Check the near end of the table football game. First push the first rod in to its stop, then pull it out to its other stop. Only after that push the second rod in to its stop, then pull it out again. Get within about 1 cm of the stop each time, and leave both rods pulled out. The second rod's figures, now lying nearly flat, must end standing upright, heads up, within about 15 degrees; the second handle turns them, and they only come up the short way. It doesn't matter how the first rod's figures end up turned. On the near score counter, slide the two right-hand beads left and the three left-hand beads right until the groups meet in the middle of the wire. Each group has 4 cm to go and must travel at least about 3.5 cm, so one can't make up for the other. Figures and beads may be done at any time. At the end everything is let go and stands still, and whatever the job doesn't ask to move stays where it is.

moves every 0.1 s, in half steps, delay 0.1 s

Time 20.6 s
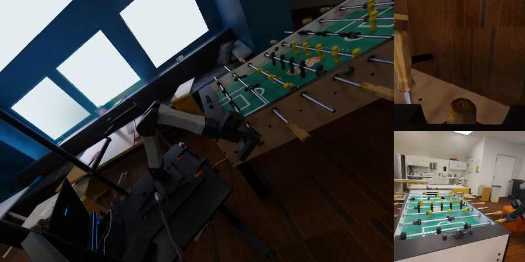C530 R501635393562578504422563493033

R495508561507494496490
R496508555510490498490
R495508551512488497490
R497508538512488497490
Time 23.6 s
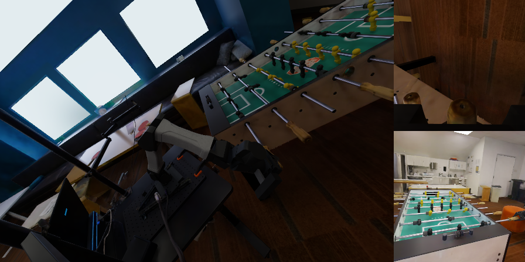C530 R506635353564576512424565492032

R507508438497504503490
R506510443497506503490
R509508446494508501490
R514506441491510498490
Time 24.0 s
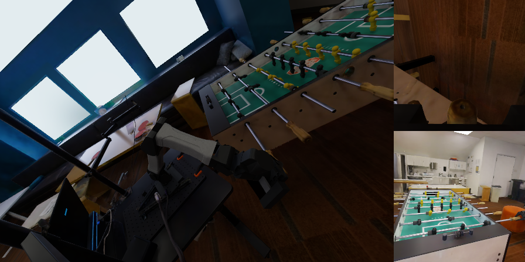C530 R506635348562577515423564492032

R515506447489512497490
R514506451486516495490
R512506466486516495490
R509508479486514495490
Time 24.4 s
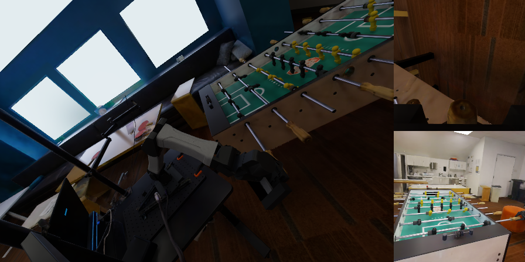C530 R506635348561577518423563492032

R509508479486514495490
R508508473487516497490
R508508473487514499490
R508508473488514501490
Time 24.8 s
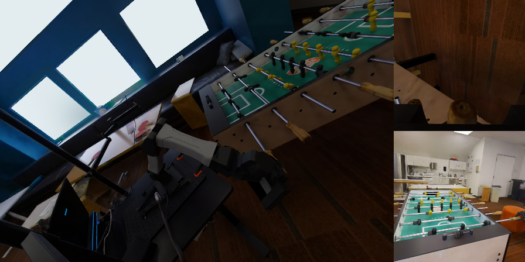C530 R506635348563576517424565492032

R508508473488514501490
R508508473488514501490
R508508473488514501490
R508508473488514501490
R508508473488514501490
R508508473488514501490
R508508473488514501490
R508508473488514501490
R508508473488514501490
R508508473488514501540
R508508475488514501540
R508508475488514501540
R498508484492510502520
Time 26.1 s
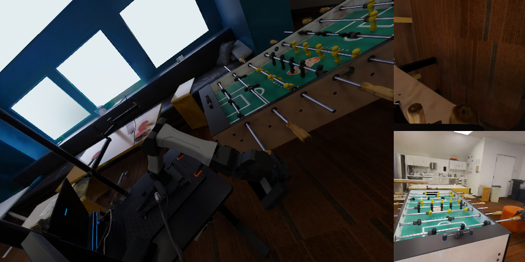C530 R508635346564576512425565493064

R478498493498504507500
R461486502500502508500
R452444504502502508500
R446400506
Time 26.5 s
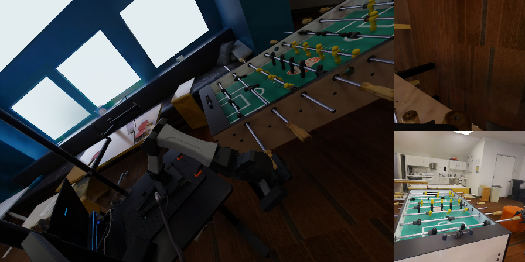C530 R506638346562578508422563494074

R481362530498506492500
R511350551494510485500
R542386582496512483500
R558426615496508485500
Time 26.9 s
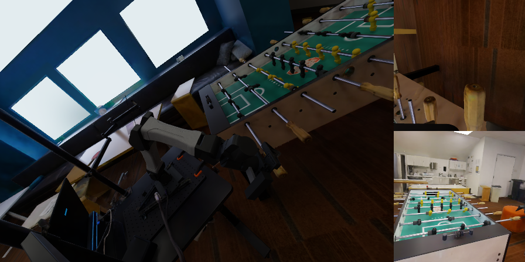C530 R505620349566575503425566495074

R567466625499508488500
R571482616499510488500
R577496598498510486500
R583510590497510486500
